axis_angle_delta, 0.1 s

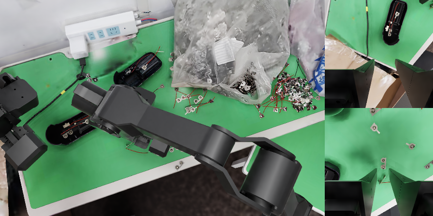R 281 26 26, 1 -1 -100, -68 -74 0, 22. L 339 243 149, 0 1 -100, -89 -46 -1, 39. Camera 141 2 767, 23 -8 -97, -32 -95 0

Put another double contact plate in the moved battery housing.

right position: 0.1 -0.2 0.0; rotation: 0.24 0.94 -0.25 0.4
left position: 0.0 0.0 0.0; rotation: -0.07 -0.27 -0.96 0.1; gripper: 4.0
